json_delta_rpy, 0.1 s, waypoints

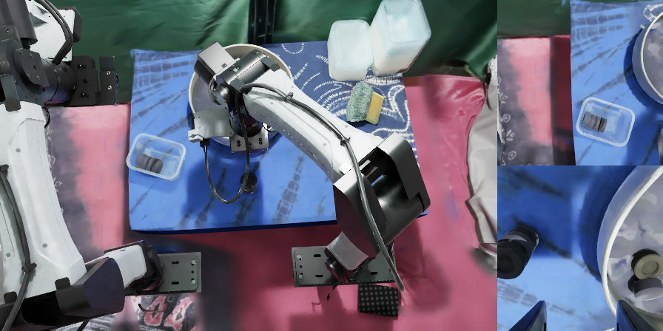R 241 -14 121, 1 1 -100, 100 6 2, 44. L 277 239 306, 46 -1 -89, -2 -100 1, 98. Camera -46 -12 869, 30 0 -95, -5 -100 -1

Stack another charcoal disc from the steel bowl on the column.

{"right": {"position": {"x": 58.3, "y": -10.6, "z": -11.8}, "rotation": {"roll": -1.3, "pitch": 1.4, "yaw": 16.1}, "grip": 0.43}, "left": {"position": {"x": 0.1, "y": 0.0, "z": 0.3}, "rotation": {"roll": 0.0, "pitch": -0.1, "yaw": 0.0}}}
